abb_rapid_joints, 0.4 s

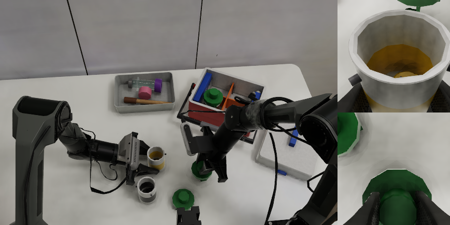R joints 30 99 -42 34 33 -95, 215 -106 59, -4 34 -94, 99 12 0, 28. L joints -15 134 -49 85 -64 -11, 260 25 20, -10 -90 -42, -99 11 1, 50. Camera -211 34 919, 58 -6 -81, -10 -99 0
T_ROB_R: MoveAbsJ [30.2,99.2,-41.9,33.7,33.0,-95.1], vmax, fine, tool0;
T_ROB_R: g_MoveTo 27.7;
T_ROB_L: MoveAbsJ [-14.7,134.0,-49.3,84.9,-63.9,-10.7], vmax, fine, tool0;
T_ROB_L: g_MoveTo 49.6;

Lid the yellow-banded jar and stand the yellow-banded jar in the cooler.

T_ROB_R: MoveAbsJ [32.0,93.1,-50.2,32.1,42.7,-90.2], vmax, fine, tool0;
T_ROB_R: g_MoveTo 0.0;
T_ROB_L: g_MoveTo 8.9;
